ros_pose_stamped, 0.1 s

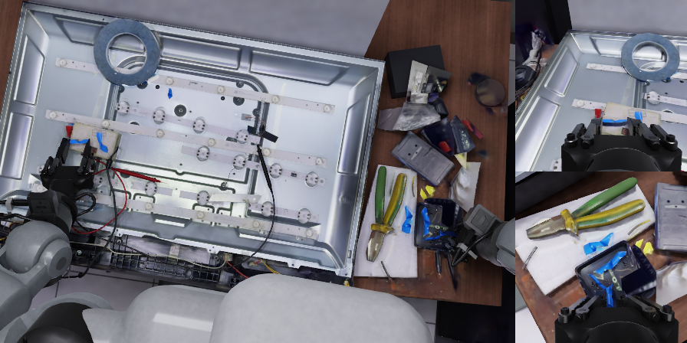R 268 -339 37, 8 18 -98, 90 -43 0, 12. L 313 399 119, 77 13 -62, 17 -98 0, 38. Camera 108 13 1361, 17 3 -99, 17 -99 0
right_pose: {position: {x: 0.2681, y: -0.3394, z: 0.0366}, orientation: {x: -0.841, y: -0.532, z: -0.085, w: 0.056}}
right_gripper: {position: 0.0118}
left_pose: {position: {x: 0.3129, y: 0.3988, z: 0.1192}, orientation: {x: -0.897, y: -0.080, z: -0.433, w: 0.036}}
left_gripper: {position: 0.0384}

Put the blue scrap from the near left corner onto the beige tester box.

right_pose: {position: {x: 0.2706, y: -0.3354, z: 0.0392}, orientation: {x: -0.839, y: -0.534, z: -0.089, w: 0.057}}
right_gripper: {position: 0.0067}
left_pose: {position: {x: 0.3130, y: 0.3988, z: 0.1192}, orientation: {x: -0.897, y: -0.080, z: -0.434, w: 0.037}}
left_gripper: {position: 0.0336}
